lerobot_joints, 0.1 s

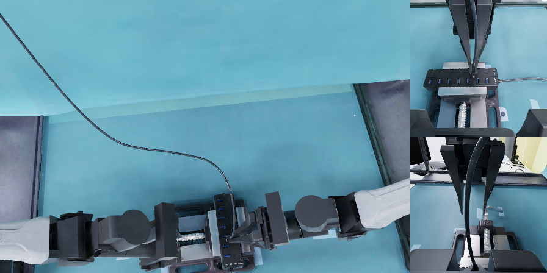R joints 6 93 34 44 0 -1, 7 -33 92, 1 96 -27, 100 -1 1, 6. L joints -6 80 47 -4 2 1, 0 85 107, -2 -79 -61, -100 3 0, 41. Camera -150 45 963, 42 -5 -91, -12 -99 0
{"right_j1.pos": 5.9, "right_j2.pos": 93.0, "right_j3.pos": 33.5, "right_j4.pos": 43.8, "right_j5.pos": -0.4, "right_j6.pos": -0.7, "right_grip.pos": 8, "left_j1.pos": -5.8, "left_j2.pos": 80.5, "left_j3.pos": 46.7, "left_j4.pos": -3.7, "left_j5.pos": 1.9, "left_j6.pos": 1.1, "left_grip.pos": 55}

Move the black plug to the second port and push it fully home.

{"right_j1.pos": 6.1, "right_j2.pos": 94.2, "right_j3.pos": 34.6, "right_j4.pos": 44.8, "right_j5.pos": -0.3, "right_j6.pos": 0.3, "right_grip.pos": 0, "left_j1.pos": -5.6, "left_j2.pos": 80.8, "left_j3.pos": 46.7, "left_j4.pos": -3.2, "left_j5.pos": 1.8, "left_j6.pos": 0.9, "left_grip.pos": 55}
